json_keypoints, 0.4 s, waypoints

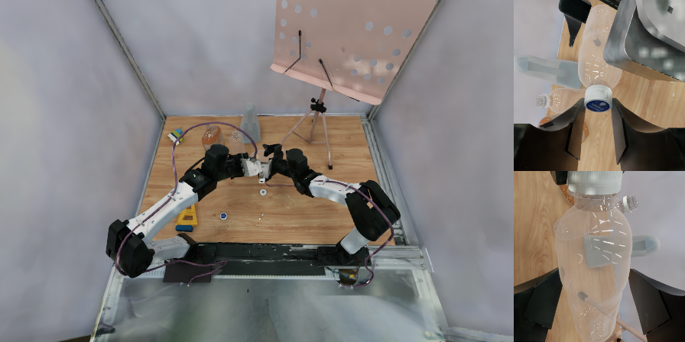R 368 11 179, 51 83 -23, 55 -11 83, 78. L 308 77 229, 57 -67 -48, -77 -23 -59, 29. Camera -146 8 964, 49 3 -87, 1 -100 -3
{"right": {"points": [307.2, -88.3, 207.1, 341.4, 16.2, 138.4, 395.5, 5.8, 219.5]}, "left": {"points": [240.0, 157.0, 286.0, 289.4, 71.0, 214.1, 327.2, 82.3, 243.2]}}

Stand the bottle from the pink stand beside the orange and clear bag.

{"right": {"points": [307.2, -86.2, 206.7, 342.4, 18.0, 139.5, 394.1, 8.3, 217.2]}, "left": {"points": [240.0, 157.0, 286.0, 300.5, 74.4, 222.6, 315.9, 79.0, 234.5]}}
